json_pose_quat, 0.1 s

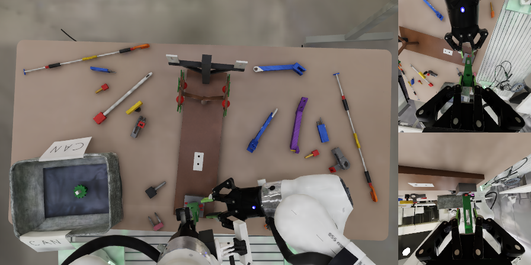R 265 -16 110, -22 84 -50, -97 -25 0, 40. L 252 28 238, 1 0 -100, -99 -16 -1, 27. Camera 455 -8 852, 2 2 -100, -1 -100 -2
{"right": {"position": [0.265, -0.016, 0.110], "rotation": [0.306, -0.684, 0.528, 0.398], "gripper": 0.040}, "left": {"position": [0.252, 0.028, 0.238], "rotation": [0.003, -0.760, 0.649, 0.000], "gripper": 0.027}}

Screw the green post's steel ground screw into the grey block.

{"right": {"rotation": [0.306, -0.685, 0.529, 0.397]}, "left": {"position": [0.255, 0.028, 0.237], "rotation": [-0.002, -0.602, 0.799, -0.004], "gripper": 0.000}}
